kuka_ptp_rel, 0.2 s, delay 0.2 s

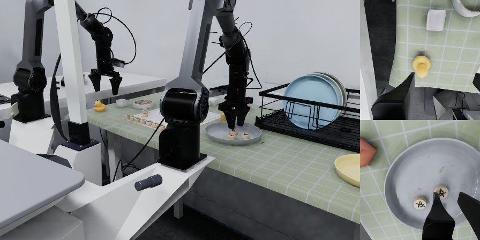R joints 7 117 -68 0 43 -67, 363 -261 39, 1 0 -100, 95 -30 1, 38. L joints 3 104 -61 -1 51 0, 324 301 91, 0 0 -100, -4 -100 0, 99. Camera -567 -676 372, 79 54 -30, 57 -82 0

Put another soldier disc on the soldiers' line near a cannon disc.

R: GRIP(38.3)
L: GRIP(99.3)
